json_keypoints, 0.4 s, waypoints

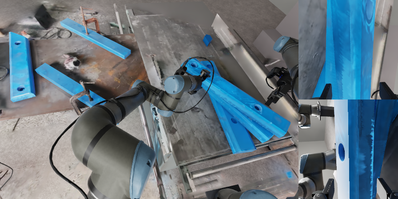R 398 -734 143, -54 72 -44, 26 -35 -90, 66. L 578 -432 142, 38 -79 -48, 29 -39 88, 71. Camera 94 30 799, 52 -18 -84, -19 -98 9
{"right": {"points": [463.7, -819.9, 195.3, 387.3, -718.8, 181.7, 409.5, -748.8, 104.5]}, "left": {"points": [533.0, -336.5, 198.8, 591.4, -449.4, 181.5, 565.0, -414.2, 101.8]}}

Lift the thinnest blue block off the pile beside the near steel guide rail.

{"right": {"points": [442.7, -800.4, 169.8, 368.4, -697.6, 155.9, 390.8, -728.3, 78.1]}, "left": {"points": [551.4, -357.9, 173.1, 607.8, -472.0, 155.9, 582.0, -436.2, 76.1]}}
